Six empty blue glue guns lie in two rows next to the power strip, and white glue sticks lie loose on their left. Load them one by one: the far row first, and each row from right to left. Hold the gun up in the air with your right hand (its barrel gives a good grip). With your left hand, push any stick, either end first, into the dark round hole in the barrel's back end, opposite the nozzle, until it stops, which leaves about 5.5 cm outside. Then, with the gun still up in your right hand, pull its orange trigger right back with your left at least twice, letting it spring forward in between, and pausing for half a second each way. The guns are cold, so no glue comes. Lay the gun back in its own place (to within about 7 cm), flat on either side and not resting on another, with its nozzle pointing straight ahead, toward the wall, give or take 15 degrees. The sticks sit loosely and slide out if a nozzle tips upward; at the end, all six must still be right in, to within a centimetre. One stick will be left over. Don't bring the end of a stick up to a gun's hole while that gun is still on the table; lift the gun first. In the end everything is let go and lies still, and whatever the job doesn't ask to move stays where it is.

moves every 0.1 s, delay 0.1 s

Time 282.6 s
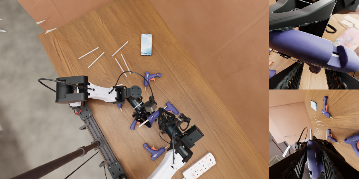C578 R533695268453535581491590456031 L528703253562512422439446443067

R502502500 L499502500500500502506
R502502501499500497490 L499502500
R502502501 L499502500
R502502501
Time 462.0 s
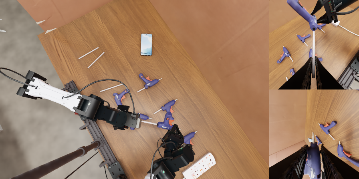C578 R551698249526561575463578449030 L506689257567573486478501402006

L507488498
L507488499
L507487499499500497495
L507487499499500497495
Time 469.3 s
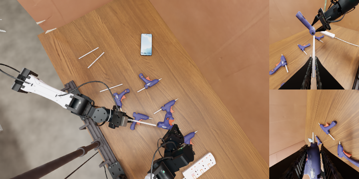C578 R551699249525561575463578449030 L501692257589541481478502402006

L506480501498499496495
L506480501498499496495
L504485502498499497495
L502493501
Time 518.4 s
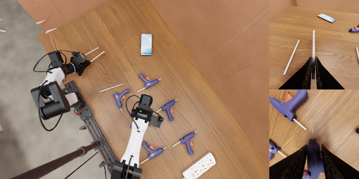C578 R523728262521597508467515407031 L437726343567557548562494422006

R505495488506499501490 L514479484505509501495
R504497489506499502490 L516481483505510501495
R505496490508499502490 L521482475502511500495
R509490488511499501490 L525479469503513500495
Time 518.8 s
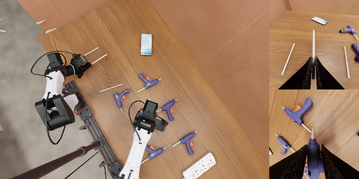C578 R527724261521596519466526410031 L442720335571557542554494416006

R506492489509499501490 L519482479505510501495
R505493490509498501490 L519483478504510500495
R505495490509498502490 L521482472501510500495
R508493489511499502490 L524480468501511500495
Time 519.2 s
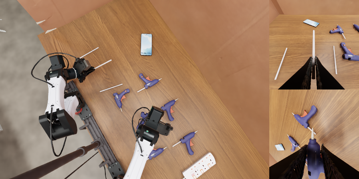C578 R531719260522593531466537414031 L448715328574556536546496411006

R504495491508498502490 L518483478503509500495
R503495492509498502490 L517484477501508499495
R504496493510498502490 L519485471498508499495
R507493491512498502490 L523481466498510499495
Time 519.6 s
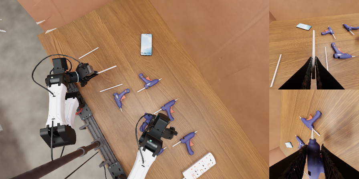C578 R536713258524586544465550421031 L455708318579554528533502406006

R503496492509498502490 L516486475498506500495
R502496493510497503490 L514488476496504501495
R503496494511497503490 L516488472495504501495
R506493493513498503490 L518485468495506501495
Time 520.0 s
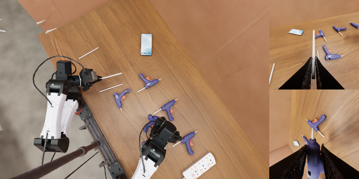C578 R541708256525579555465561429031 L463702308583553518519504402006

R501496495510497503490 L512490479494501502495
R500496496510497503490 L511491481494499502495
R502496496511497503490 L513489478495500503495
R505494495513497503490 L515485474496501503495
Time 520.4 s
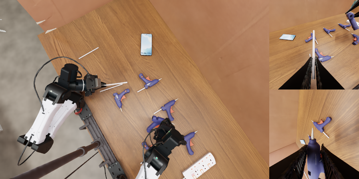C578 R545703255526572564465569437031 L468698299585553507507503400006

R501497496510497503490 L509490487495495503495
R497499497508496503490 L509491491496492503495
R497500497507496503490 L512489489498494503495
R500498496508497503490 L517484482499498502495
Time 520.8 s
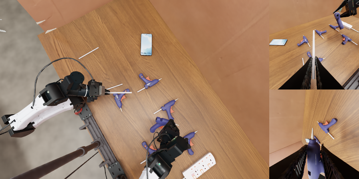C578 R549699254526564572465576445031 L474692286584553495494501400006

R498500497506497503490 L513490494499493503495
R494504499503497503490 L514491495499493503495
R492507500501497503490 L517487490500496502495
R493508499501498502490 L521482482500500501495
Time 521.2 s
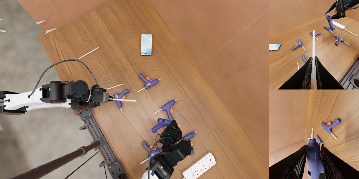C578 R549697254525561575465578448031 L479689280583555491489499401006

R494508499 L516488489
R494508499 L518493488501498500495
R495507499 L519496486501499500495
R497504500 L520497484501501500495
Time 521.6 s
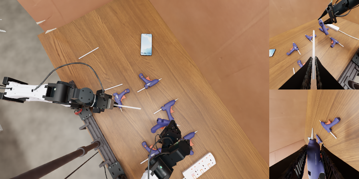C578 R548699253524561575465578448031 L486685271582555484481499402006

R499502500 L517498487501500500495
L512497492
L510499495501498499495
L509501497500498499495
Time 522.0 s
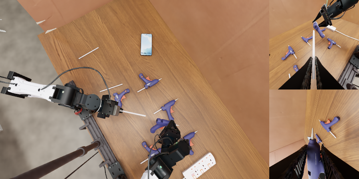C578 R548700253523561576465578448031 L490686267581556481478499402006

L508503497
L507505497501499500495
L506507497
L505509497501499501495
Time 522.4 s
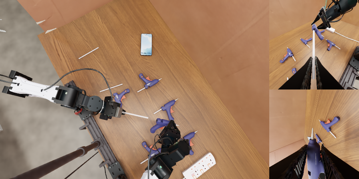C578 R548700253523561576465578448031 L493685265582554480477499403006

L504511497
L503512498
L501513500501498503495
L500513502502498503495
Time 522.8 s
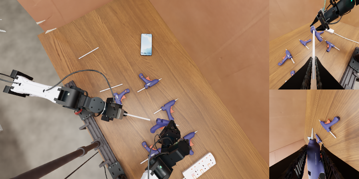C578 R548700253523561576465578448031 L494685264582553478475499403006

L499512503502498503495
L499511503501497503495
L499511503501497502495
L499511503501497502495
L499511503501498502495
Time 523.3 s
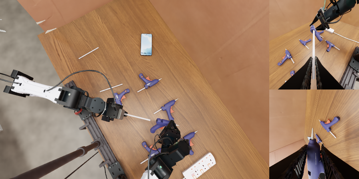C578 R548700253523561576465578448031 L494687264581554479476499403006

L499507502
L499504501
L500502501
hold
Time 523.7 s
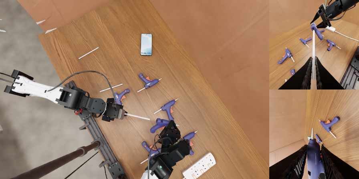C578 R548700253523561576465578448031 L494688264581556480477499403006

hold
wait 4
L507497498501500501495
L512496497501499502495
L516493497
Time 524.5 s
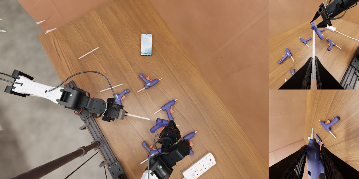C578 R548700253523561576465578448031 L495691264579558481477500403006

L513485498
L512480498499499497495
L512478499499499497495
L513479498
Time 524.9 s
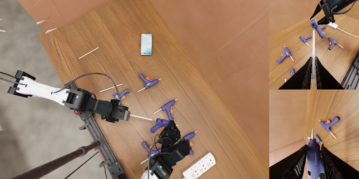C578 R548700253523561576465578448031 L499691263577561482478500403006

L512482498
L512482498
L512482499500499498495
L510482499
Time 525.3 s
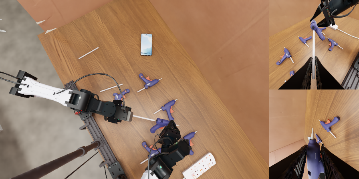C578 R548700253523561576465578448031 L501690262577562482478500402006

L507483499
L504485500
L504486500
L504486500
